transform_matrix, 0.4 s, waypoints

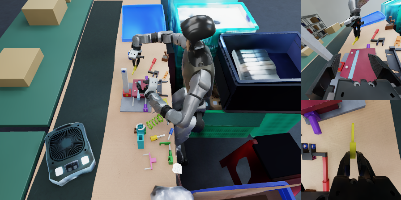R 306 -255 49, 13 37 -92, 94 -34 0, 13. L 259 -39 109, 34 -92 -21, -89 -24 -38, 68. Camera 260 737 948, -3 -61 -79, -100 5 0
right matrix: 0.314 0.940 0.132 0.306 0.865 -0.340 0.368 -0.255 0.390 -0.001 -0.921 0.049; gripper: 0.013
left matrix: -0.297 -0.893 0.339 0.259 -0.316 -0.243 -0.917 -0.039 0.901 -0.379 -0.210 0.109; gripper: 0.068

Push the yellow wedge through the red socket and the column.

right matrix: 0.116 0.992 0.048 0.344 0.921 -0.125 0.369 -0.178 0.372 0.002 -0.928 0.042; gripper: 0.000
left matrix: -0.295 -0.894 0.338 0.258 -0.314 -0.243 -0.918 -0.040 0.902 -0.377 -0.209 0.109
